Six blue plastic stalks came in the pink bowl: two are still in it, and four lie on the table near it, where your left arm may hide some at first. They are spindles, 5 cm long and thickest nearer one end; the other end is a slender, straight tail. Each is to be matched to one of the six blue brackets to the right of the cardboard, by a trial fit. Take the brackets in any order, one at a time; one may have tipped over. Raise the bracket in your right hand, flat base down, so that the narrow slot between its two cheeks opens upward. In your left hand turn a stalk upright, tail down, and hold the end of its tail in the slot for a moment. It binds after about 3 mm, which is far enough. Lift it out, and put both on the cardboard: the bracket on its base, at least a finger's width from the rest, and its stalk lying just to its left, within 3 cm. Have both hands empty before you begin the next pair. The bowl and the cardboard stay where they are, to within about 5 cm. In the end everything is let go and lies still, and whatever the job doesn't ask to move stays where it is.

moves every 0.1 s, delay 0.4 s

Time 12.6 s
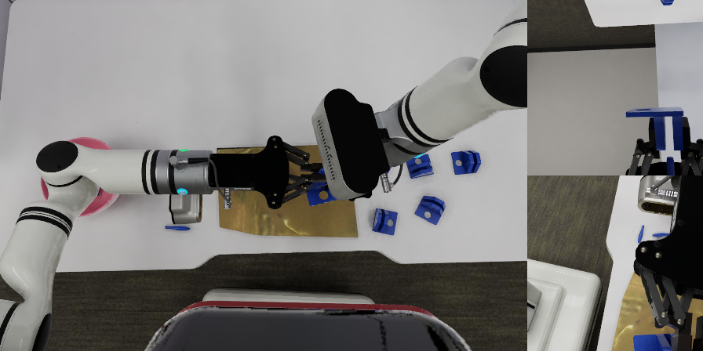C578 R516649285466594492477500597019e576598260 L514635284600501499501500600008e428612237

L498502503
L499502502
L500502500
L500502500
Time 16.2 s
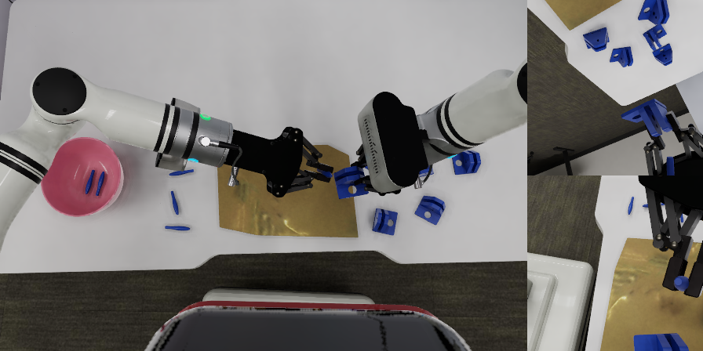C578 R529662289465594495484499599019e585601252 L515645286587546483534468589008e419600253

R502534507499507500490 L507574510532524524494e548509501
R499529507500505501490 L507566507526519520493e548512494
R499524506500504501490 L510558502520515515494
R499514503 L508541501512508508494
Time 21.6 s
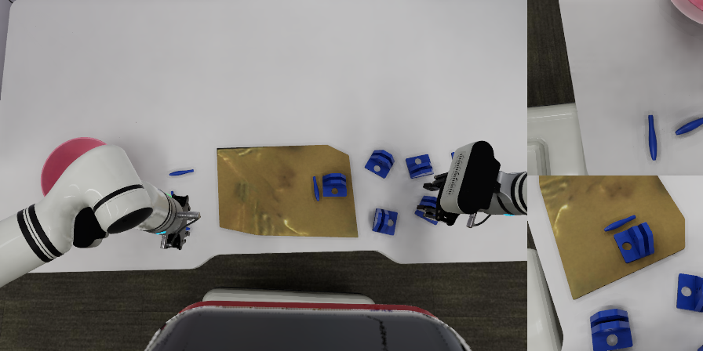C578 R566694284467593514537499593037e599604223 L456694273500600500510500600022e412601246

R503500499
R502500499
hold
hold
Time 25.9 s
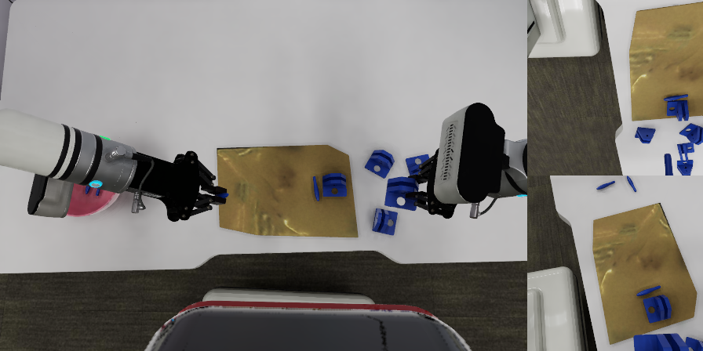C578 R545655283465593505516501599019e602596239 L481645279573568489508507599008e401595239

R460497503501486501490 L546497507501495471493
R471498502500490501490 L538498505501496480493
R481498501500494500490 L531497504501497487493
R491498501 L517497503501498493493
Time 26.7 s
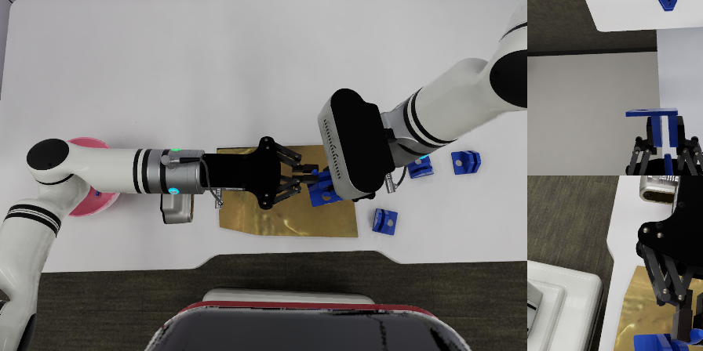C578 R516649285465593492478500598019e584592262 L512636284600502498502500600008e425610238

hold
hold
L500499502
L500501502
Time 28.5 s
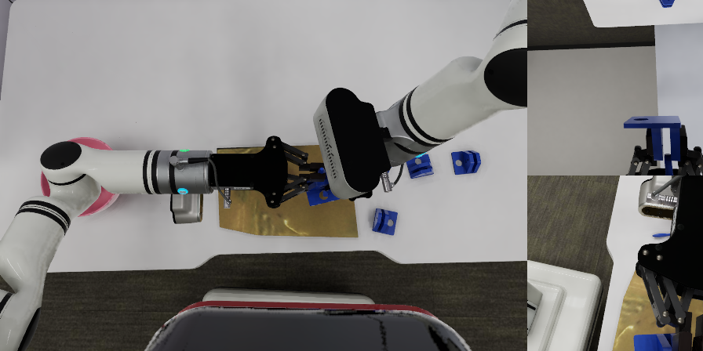C578 R516649285465593492478500598019e583592263 L513637285600500499501500600008e426610240

Le496498502
Le495498501
L498501501
hold
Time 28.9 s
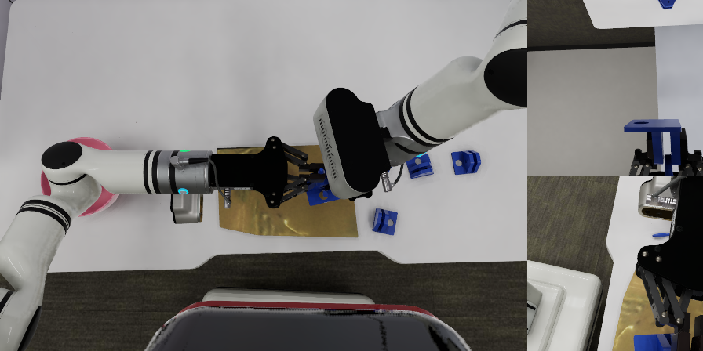C578 R516649285465593492478500598019e583592263 L513638285600500499501500600008e426610241

hold
hold
hold
hold
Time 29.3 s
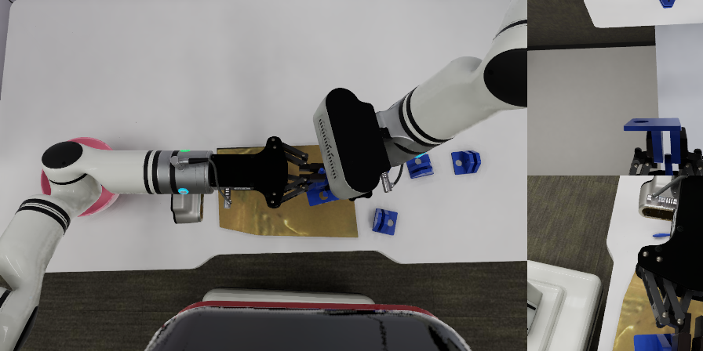C578 R516649285465593492478500597019e583592263 L514638285600500499501500600008e425609241

hold
hold
hold
hold
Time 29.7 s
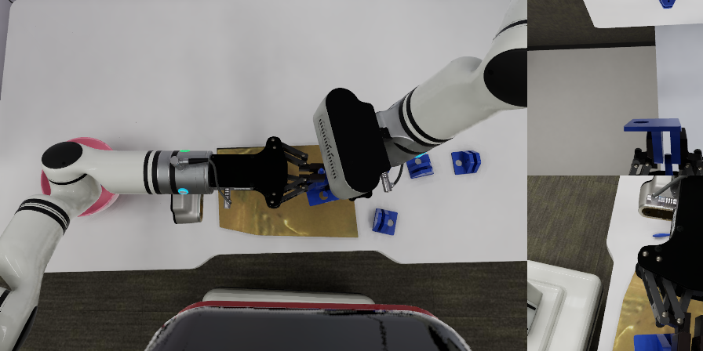C578 R516649285465593492478500597019e583592263 L513638285600500499501500600008e425609241

L500499500
L500495500
L500490500
L499491500
L499494499501500501493
R502504501 L497498500505503507493
R503507502 L494500501508506512493
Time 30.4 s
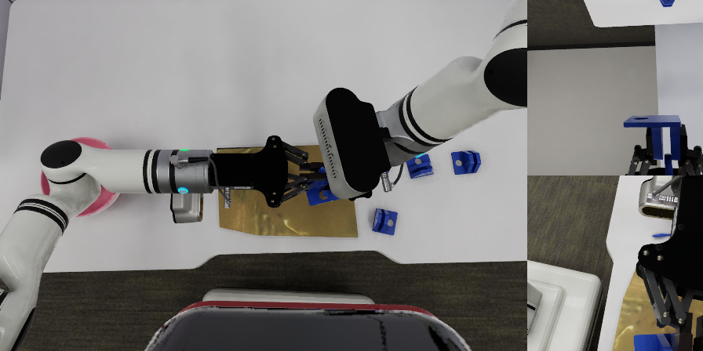C578 R516649285465593492478500598019e583592263 L514636285600500499501500600008e424609241

R505517505500503500490 L489504504515511520493
R505523507500505500490 L486507504521515526493
R507530507499506500490 L483521507527519529493
R507532508499506501490 L481535508529522530493e492466542
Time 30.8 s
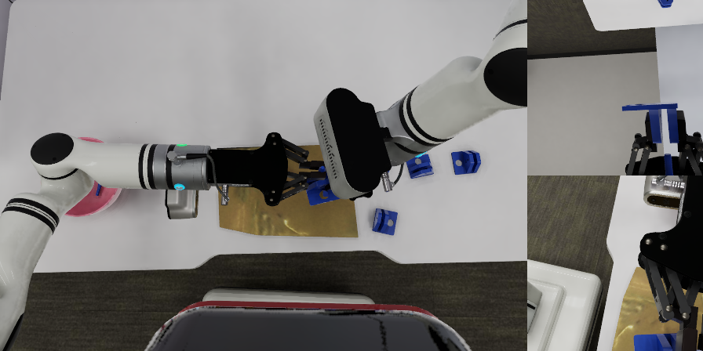C578 R516649285465594492477500597019e583593263 L513634285600506497504497600008e421608241

R507534509500506500490 L481553509530525531493e507472540
R506534509500506500490 L482563511530527529493
R503534508499506501490 L483571509528530529493
R503534509499507500490 L485572508527532529493
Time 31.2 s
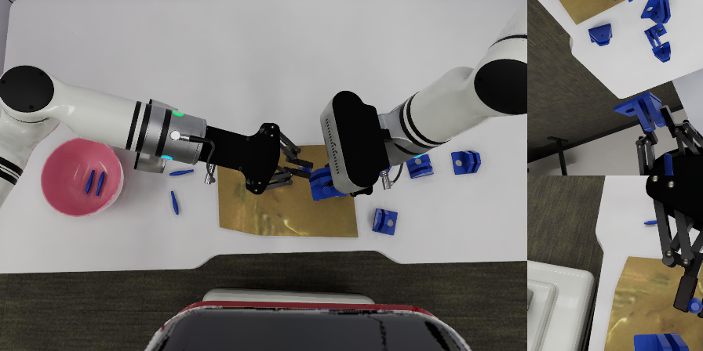C578 R519659289465593494483500599019e584596259 L508641286588543483531473591008e415599252

R501534508500506500490 L488572509527533528493
R499533508500506500490 L490572508526533528493
R499529506499505500490 L494565506521527524493
R498525506500504501490 L499558503516522519493
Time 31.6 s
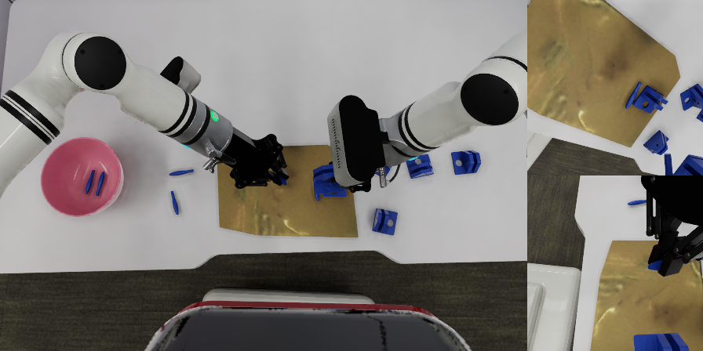C578 R521672293465593497491500600019e583600255 L498669289552583480576465555008e422591264

R498515505 L502544500509513511493
R499509502500502500490 L506531497504507505493
R500504500 L504519498501503502493
L503513497
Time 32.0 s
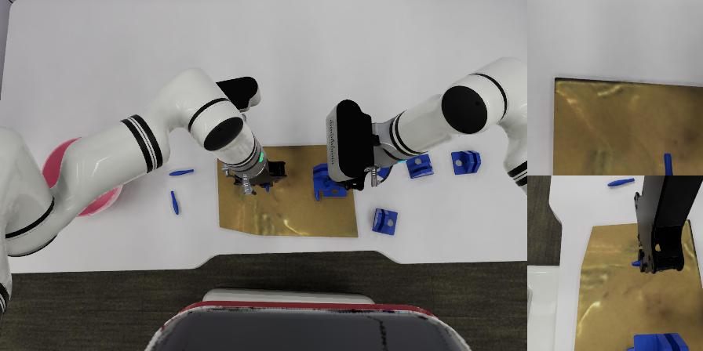C578 R521685296465593499498500600019e580602253 L492698293512599498599488509008e441593268

L504507497
L503503497
L503501498500500499514
L503500498500500499510
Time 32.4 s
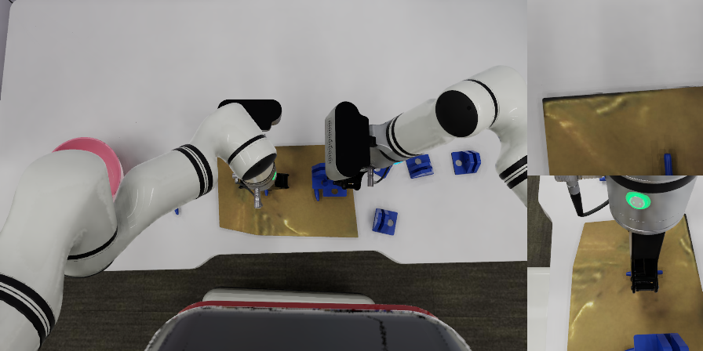C578 R521688297464593500501500600019e579603253 L492709293504600504600496499008e453597264

L503500498500500499507
hold
hold
hold
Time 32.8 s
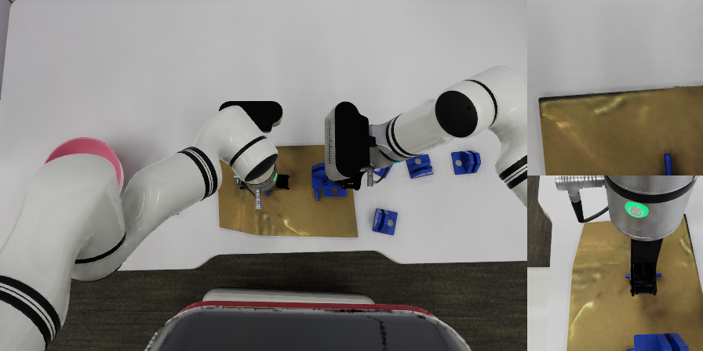C578 R521688297464593500501500600019e579603253 L492710293504600504600496499013e455597263

hold
L500497500
L499494500
R499500500 L497481499
L496471499500499501500
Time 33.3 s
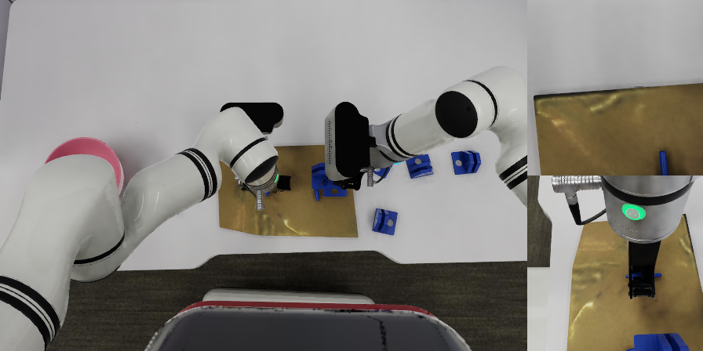C578 R521688297464593500501500600019e579603253 L493710293505600504600495499017e454597263

R491500500 L483467498500497501500
R484500501 L472467495500496501500
R471506501 L452479490499492502500
R464513500 L441490486499489502500
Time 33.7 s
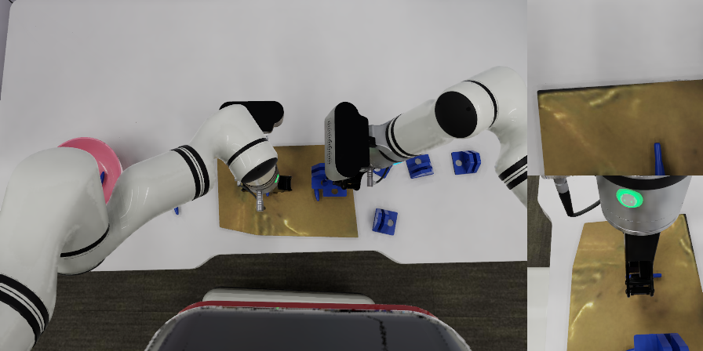C578 R521688297464593500501500600019e578603253 L493705292505600503600495500017e449596265

R466523498 L431498481498487503505
R472530499e472497509 L430499480498486502505
R486531499e477495508 L437500482498487502505
R492526502 L445501484499489502500
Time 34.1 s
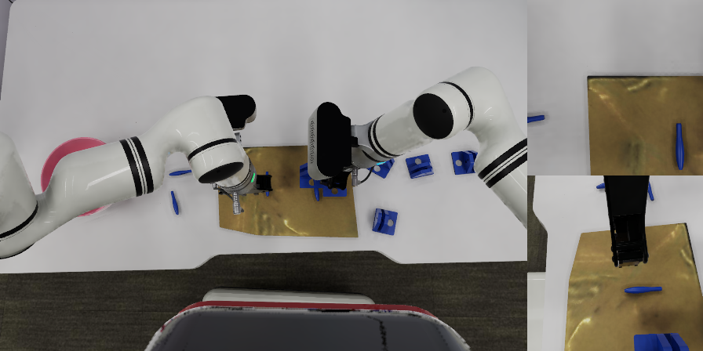C578 R514690297465594501501500600019e573603254 L481695288504600503600496509017e433592267

R497520501 L466501490500493501500
R496512499 L480500494499496501500
R497505500 L494499498
R499503500
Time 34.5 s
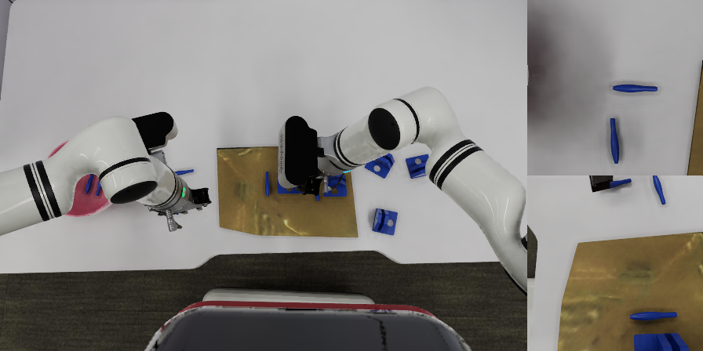C578 R506702297464593500500500600019e563603257 L456694281501600501597499526022e413591259

R499501500500500500514
R499499500500500500509
R499499501500500500507
Re502497504
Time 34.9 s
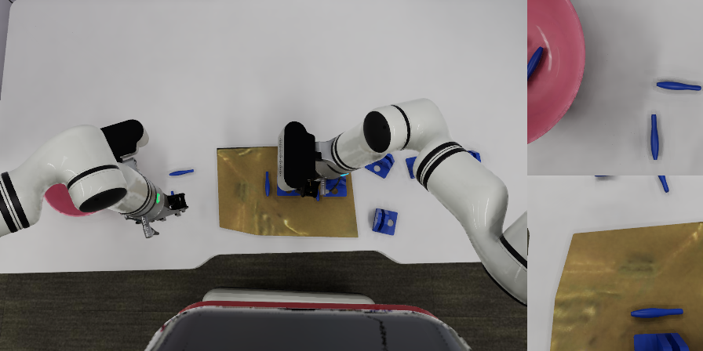C578 R505707297465594500501500600019e559602258 L449694278499600500595501531023e407589256

Re502497504
R500498503
hold
hold
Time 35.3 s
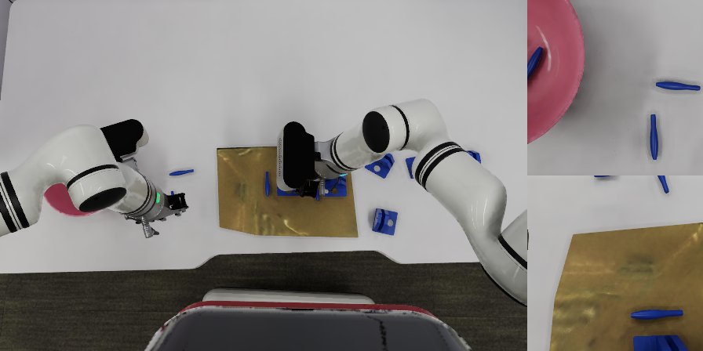C578 R505707296465594500500500600028e558602258 L449694278500600500595500531023e407589256

hold
hold
hold
hold
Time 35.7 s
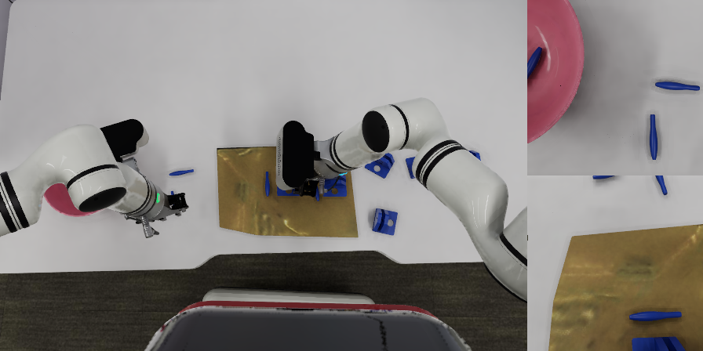C578 R505707297464593500501500600028e559602258 L449694279500600500595500531023e407589256

hold
R500498501
R501495501
R504486500
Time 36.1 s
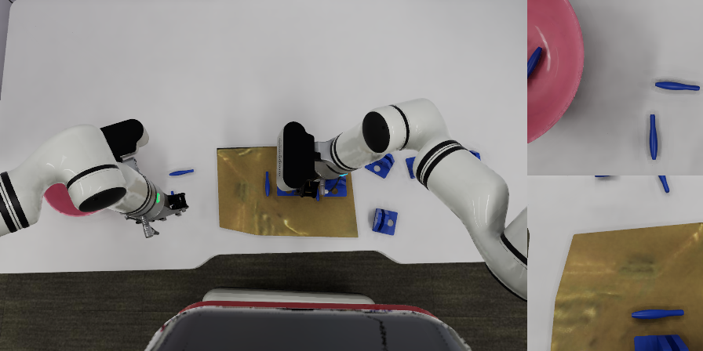C578 R505707297465594500501500600028e559602259 L449694279500600500595500531023e407589256

R508479499
R518476501500503500500
R527477502500506499500
R545486503500511498500e545498490
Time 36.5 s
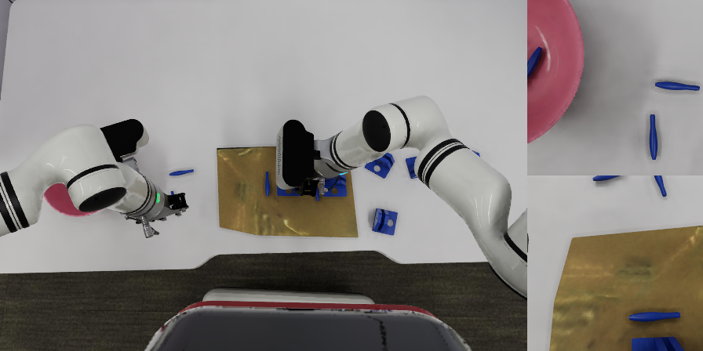C578 R505705297464593500501500600028e561602258 L449694279500600500595500531023e407589256

R556493504500515498500e548498483
R569499506500519499507
R572501505500520499507
R573503503500521499510
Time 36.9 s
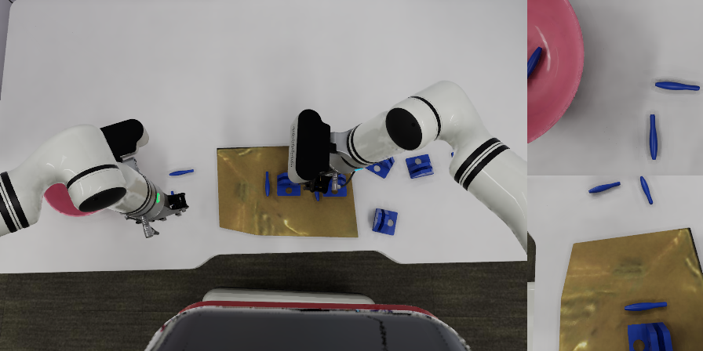C578 R511695297464593502507500600028e573602256 L449694279500600500595500531023e407589256

R569502503500520500506
R557502501500516500505
R545502500500512500500
R524500499500507501500
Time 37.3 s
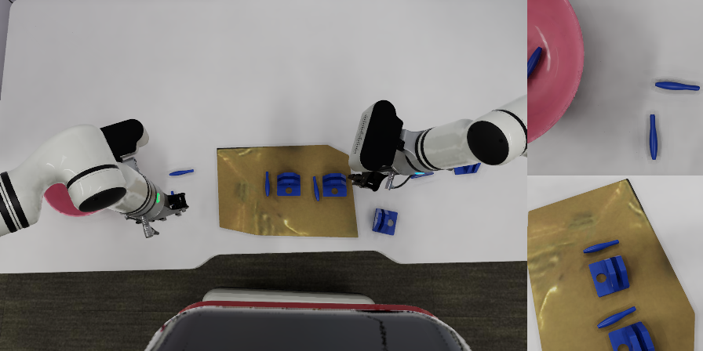C578 R536694300467594512533500595034e590601247 L449694279500600500595500531023e407589256

R513501499500504500500
R504500499
hold
hold
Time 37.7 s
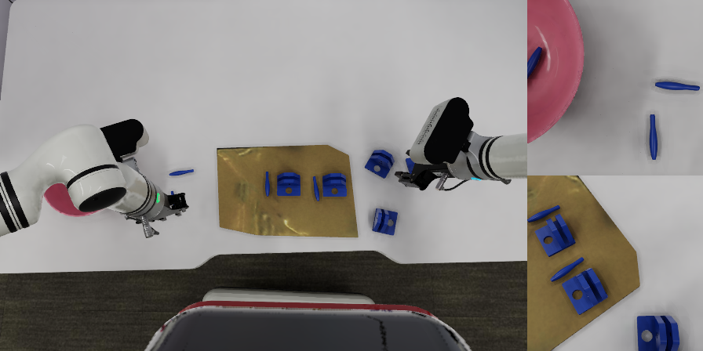C578 R556694300469593519551500586040e599600238 L449694279500600500595500531023e407589256

hold
hold
R499501501 L499502502
R497502502 L499504504
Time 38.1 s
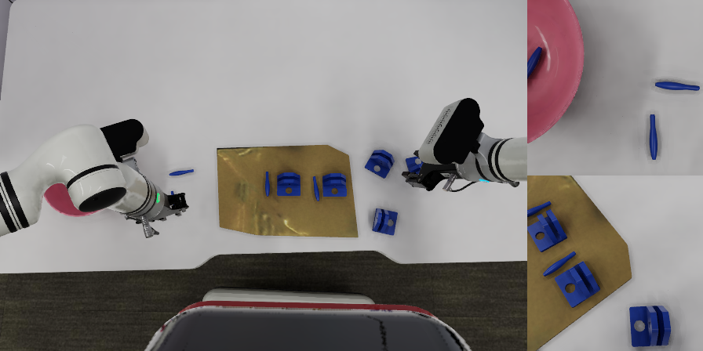C578 R558694300470593519553500585040e600599237 L449694279500600500595500531023e407589256

R490508507 L496512510
R483512510 L497518515
R480519509 L497525513501500500500
R480524509 L500530509
R484524506 L501529502
R485520505 L502525498
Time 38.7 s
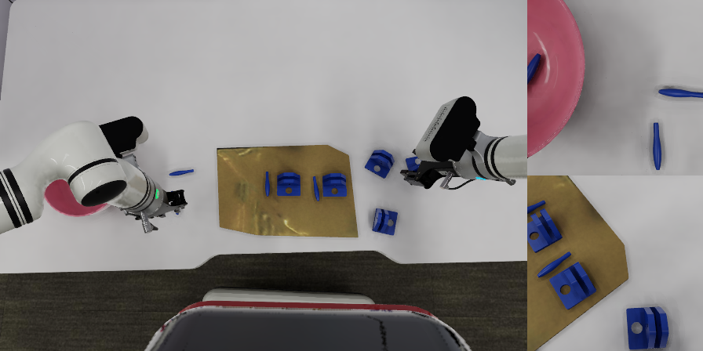C578 R557697302470593519554500584040e598600239 L447698281500600500595500531023e408590256

R490513503 L503515497
R492506502 L502508497
R495501501500499501473 L501505499499501500489
R497500500500499501473 L500504499499501500489
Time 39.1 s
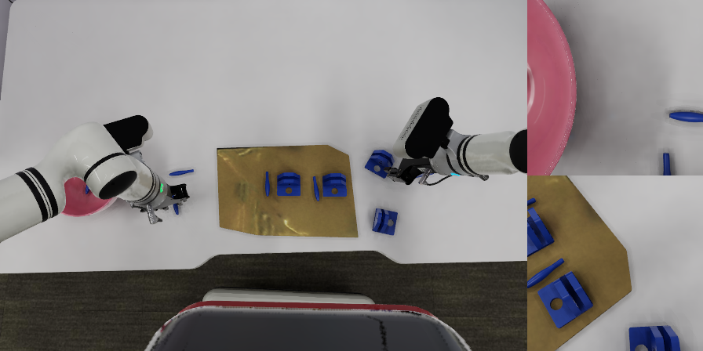C578 R552706305470593519553499585040e591603244 L446708285500600501595500530023e413595256

R498499500500500500469 L501502500500500500481
R498500500500500500482 L502501500500500500487
R498500499500499500482 L501501500500500500494
R499500499499500500482 L500500499500500500494
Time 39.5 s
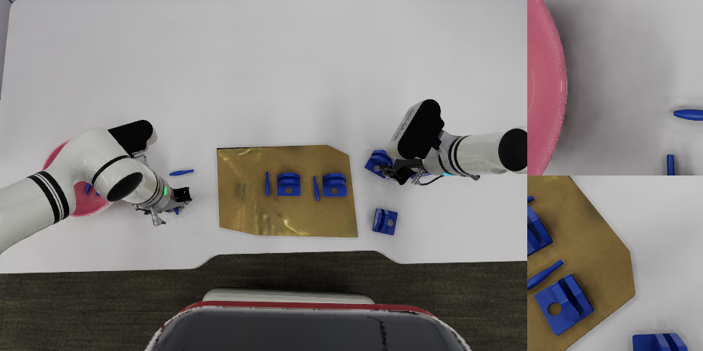C578 R551708306469593519553500585025e588604245 L447712284500600500595500530017e415597255

L500500500500500500494
hold
hold
hold
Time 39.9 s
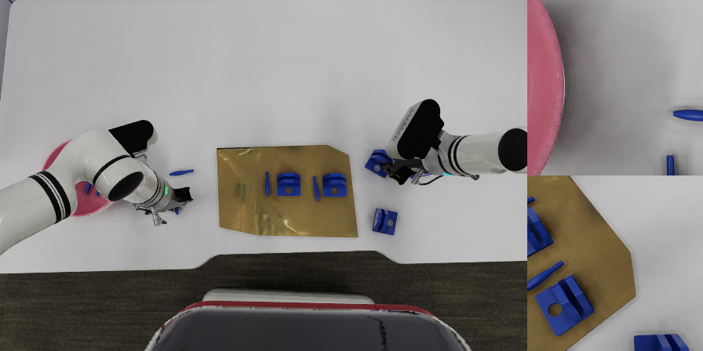C578 R550708305470593519553500585019e588604245 L447712284500600500595500530008e416597256

hold
R500498500 L500497500
R500495500 L500495500
R501482501 L500480500
R504472500 L500467501500499499494
R502456499501497499490 L507447503499495493494
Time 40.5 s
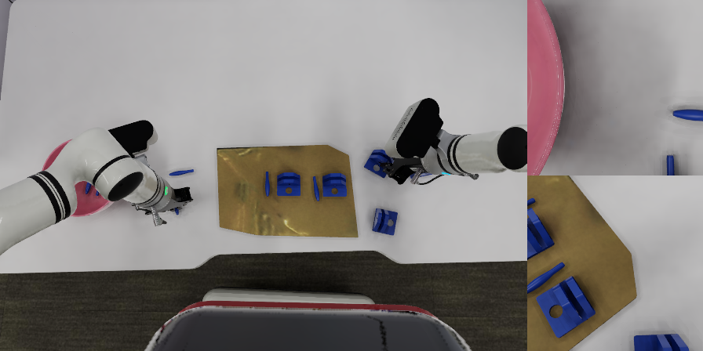C578 R550708305469593519553500585019e588604246 L447712284500600500595500530008e415596256

R500445495501495499490 L513434502496490488493
R492438492501489499490 L525427502491482479493
R487437488500485498490 L535425500487475472494e471483482
R477435485501481499490 L544424499483471466493e478495477
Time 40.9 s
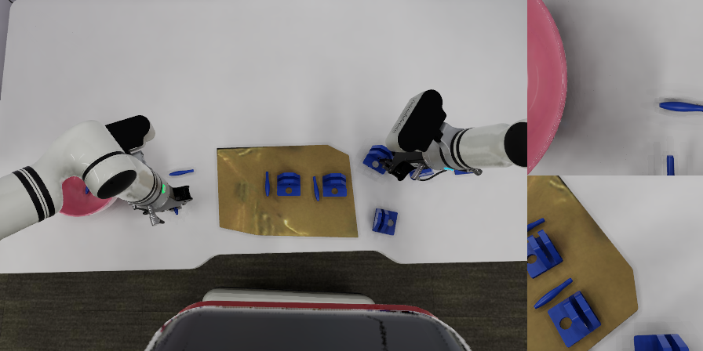C578 R548699305468593518553501585019e592601245 L449702284503600499595497532008e410592256

R472434484502479499490e503480522 L549427493479471464493
R471442482501478499490e495482526 L552431495476472463493
R469450481500478499490 L553433497475475463494
R469466481500478499490 L555447497472478462494
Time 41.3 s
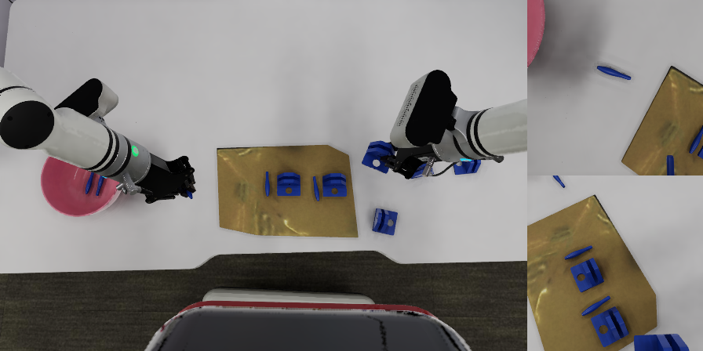C578 R542674301466593513538501592019e600594247 L464672286539592492577473559008e399584253

R468478483501478500490 L556458498471481461493
R470491483501480500490 L556477498474486464494
R471496484500482500490 L555488500478489467494
R480499488500488500490 L546496499485493477494
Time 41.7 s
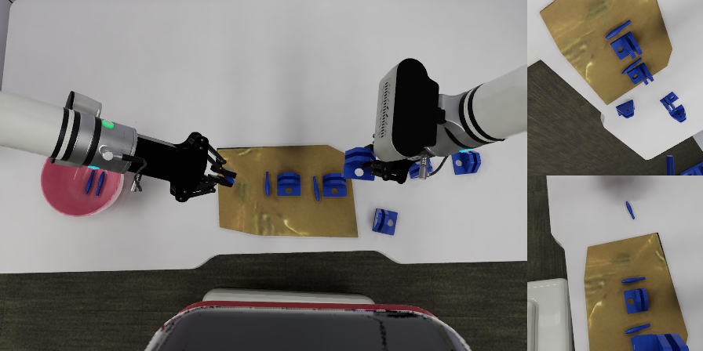C578 R530653293464593502509501600019e598587257 L485644285582556490531471590008e399589245

R486498493500492501490 L539497499491495484493
R494500497500496500490 L523497500497497492494e523511498
R498500499 L512498499499499497493
L503498500
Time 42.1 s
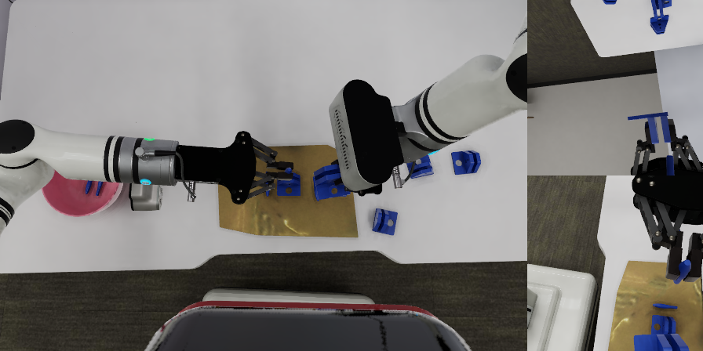C578 R518649286465593494482500598019e591584265 L505636284599511496504495600008e412603241

hold
hold
hold
hold
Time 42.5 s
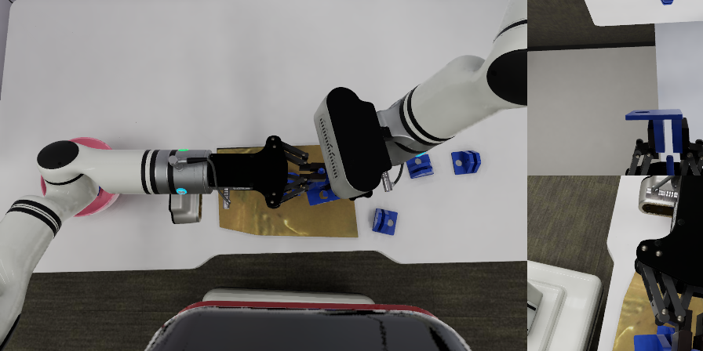C578 R516649285465593492477500597019e588584266 L514635284600500499501500600008e421608240

hold
L500501500
L500502500
L500502500
L500502500
hold
L501502500
hold
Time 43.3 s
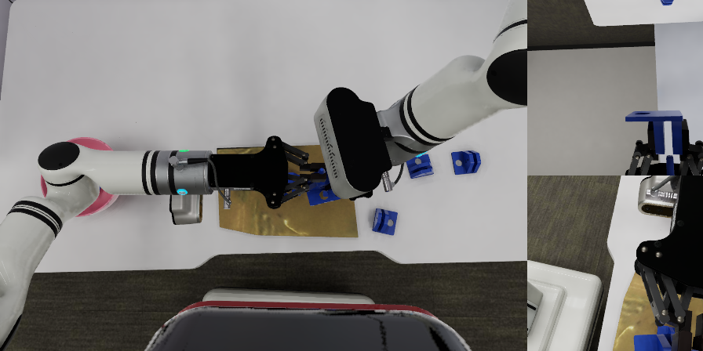C578 R516649285465593492477500597019e588584266 L514636284600500500500500600008e421608240

L501501500
L500501500
L500502500
L501501500
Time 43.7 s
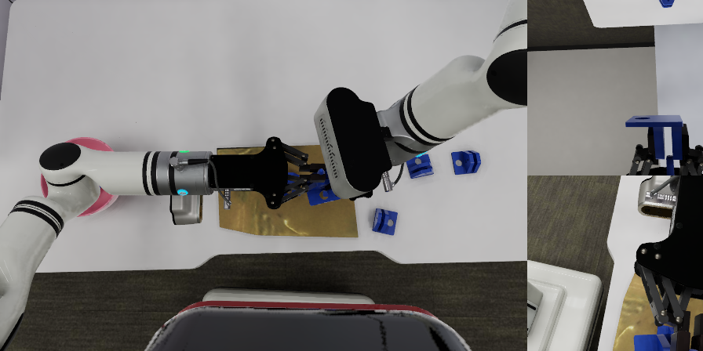C578 R516649285465593492477500597019e588584266 L514637284600500500500500600008e422608241

L501501500
hold
hold
Le497497504
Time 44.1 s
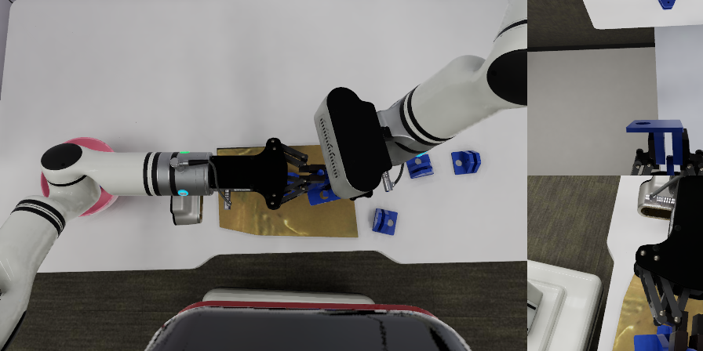C578 R516649285465593492477500597019e588584266 L513638284600500500500500600008e422608241

Le497497504
hold
hold
hold
